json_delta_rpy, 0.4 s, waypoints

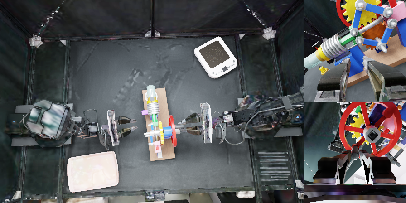R -52 -90 201, -10 100 -1, -86 -9 -50, 15. L -27 98 102, 9 -100 1, -86 -8 -50, 19. Camera -158 24 1053, 23 -1 -97, -4 -100 0

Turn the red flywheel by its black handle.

{"right": {"position": {"x": 9.9, "y": 1.6, "z": -4.6}, "rotation": {"roll": 0.0, "pitch": 0.5, "yaw": 0.2}, "grip": 0.00}, "left": {"position": {"x": 0.0, "y": 0.0, "z": 0.2}, "rotation": {"roll": 0.0, "pitch": 0.1, "yaw": 0.0}, "grip": 0.37}}
